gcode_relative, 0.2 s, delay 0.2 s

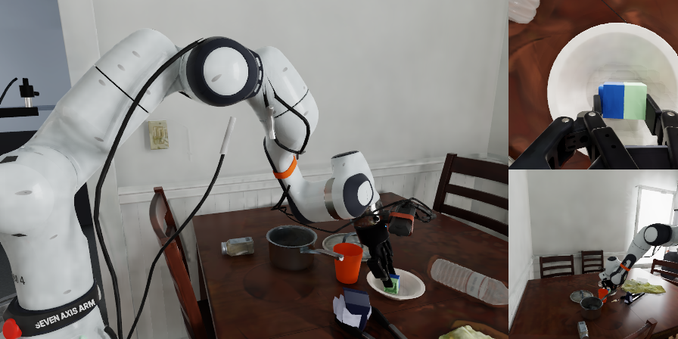R 651 -319 41, 19 -32 -93, -97 -21 -13, 43. Camera -125 -592 527, 70 67 -24, 69 -73 -3

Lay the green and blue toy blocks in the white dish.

G91 G1 X0.2 Y-0.4 Z-0.4 A0.0 B0.0 C0.0 S2.6
